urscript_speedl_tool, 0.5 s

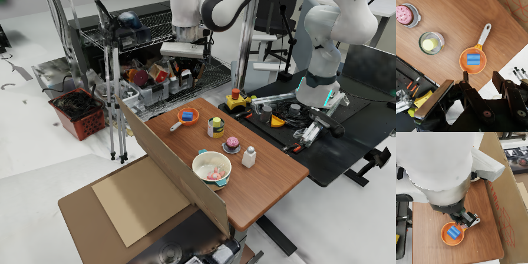R -40 467 814, 0 100 -1, -98 0 19, 47. Camera 655, 0 66 75, 100 0 0

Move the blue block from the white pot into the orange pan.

speedl(in_tool([0.000, 0.001, -0.001, 0.00, 0.00, 0.00]), a=5)
rq_move(120)
